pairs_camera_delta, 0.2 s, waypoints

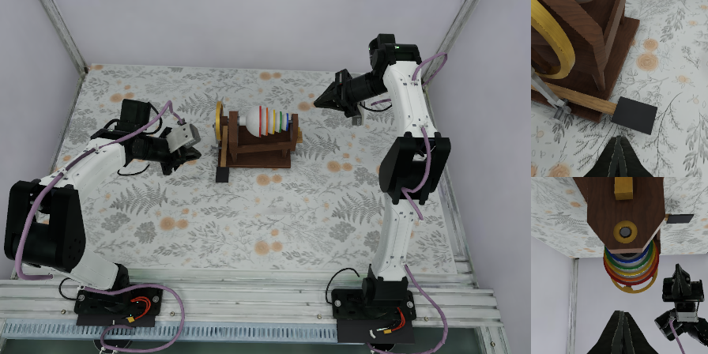R 133 -184 949, -81 21 55, -11 87 -49, 0. L -175 -55 960, 72 8 69, 33 83 -44, 0. Camera 956, 3 -49 -87

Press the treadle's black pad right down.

done
